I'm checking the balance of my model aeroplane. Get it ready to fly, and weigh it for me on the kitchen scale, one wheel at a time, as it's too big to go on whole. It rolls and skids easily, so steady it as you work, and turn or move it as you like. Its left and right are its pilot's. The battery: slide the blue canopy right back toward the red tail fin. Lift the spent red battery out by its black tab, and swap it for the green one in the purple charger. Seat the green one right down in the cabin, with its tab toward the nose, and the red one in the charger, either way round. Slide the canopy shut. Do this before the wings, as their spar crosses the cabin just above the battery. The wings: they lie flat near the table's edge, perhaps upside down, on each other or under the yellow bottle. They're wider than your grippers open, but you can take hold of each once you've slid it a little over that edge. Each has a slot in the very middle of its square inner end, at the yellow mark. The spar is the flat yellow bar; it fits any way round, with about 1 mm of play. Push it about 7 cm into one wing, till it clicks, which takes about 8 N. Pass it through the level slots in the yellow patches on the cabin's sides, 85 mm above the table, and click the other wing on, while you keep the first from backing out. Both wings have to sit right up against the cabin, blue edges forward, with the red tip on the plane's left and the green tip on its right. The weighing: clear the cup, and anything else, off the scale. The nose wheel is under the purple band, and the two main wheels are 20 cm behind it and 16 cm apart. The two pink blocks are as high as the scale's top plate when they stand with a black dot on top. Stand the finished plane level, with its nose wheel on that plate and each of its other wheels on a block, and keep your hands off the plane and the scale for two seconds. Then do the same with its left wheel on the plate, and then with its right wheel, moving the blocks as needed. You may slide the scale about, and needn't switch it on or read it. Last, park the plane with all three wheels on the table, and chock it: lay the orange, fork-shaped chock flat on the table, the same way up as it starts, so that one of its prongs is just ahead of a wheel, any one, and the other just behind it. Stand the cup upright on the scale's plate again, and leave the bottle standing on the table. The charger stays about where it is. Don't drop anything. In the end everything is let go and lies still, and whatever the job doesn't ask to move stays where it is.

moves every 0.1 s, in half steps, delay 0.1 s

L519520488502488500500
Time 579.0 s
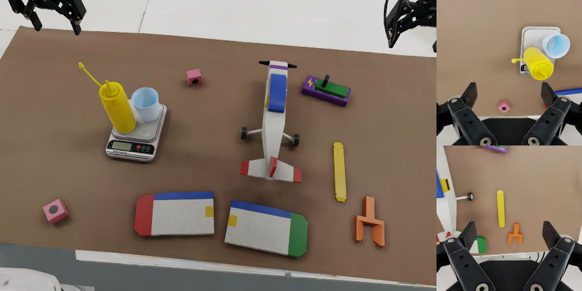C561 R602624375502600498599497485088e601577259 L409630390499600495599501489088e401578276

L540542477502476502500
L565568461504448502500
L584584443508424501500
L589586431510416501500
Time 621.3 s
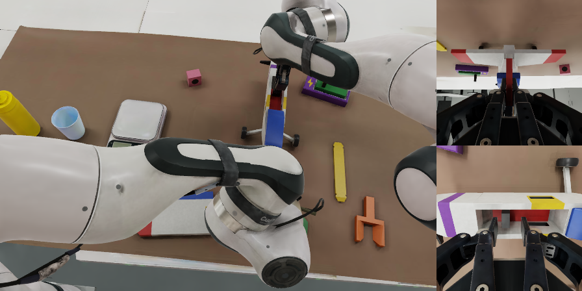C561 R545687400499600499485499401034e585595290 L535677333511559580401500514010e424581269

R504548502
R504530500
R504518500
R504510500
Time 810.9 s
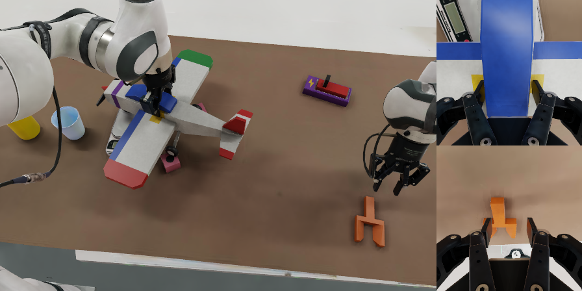C561 R613700324489587453598500478050e604576256 L462682379500600501539500592079e409579277

L497508492498500500510
L497508492
L497508492
L497508492
L497508492
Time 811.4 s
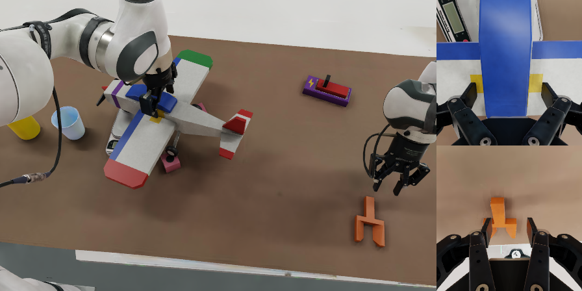C561 R613700324489587453598500478050e604576256 L462682378500600500539500592088e409579277

L498506494
L500502496
hold
hold
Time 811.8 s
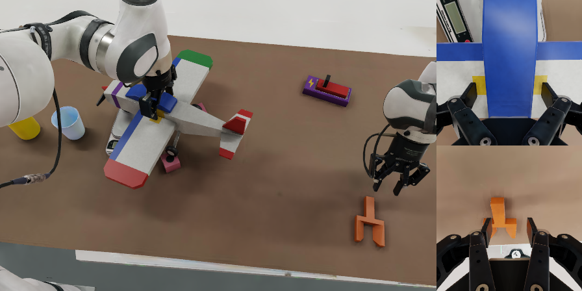C561 R613700324489587453598500478050e604576256 L462683378499600500539501592088e409579277

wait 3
L502474500
L502448500
L502418500
L500396498
L500400498
L498414498
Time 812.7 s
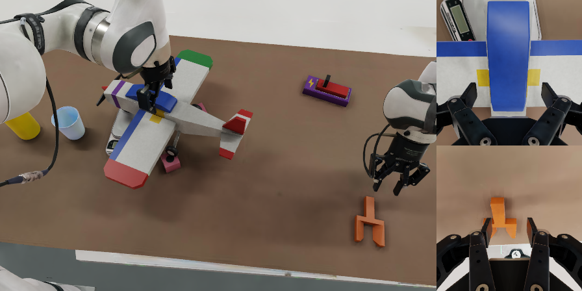C561 R613700324489587453598500478050e604576256 L462672378500600501539500592088e408578275

L494444498491500491500
L488470501487500483500
L484486503481498467500
L480492506477498456500
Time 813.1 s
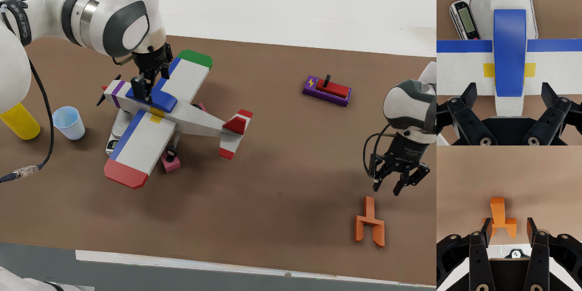C561 R613700324489587453598500478050e604576256 L461666378505600497539500592088e407578273

L478492506481498457500
L480494506485500463500
L492496503490500475500
L506498496493502485500
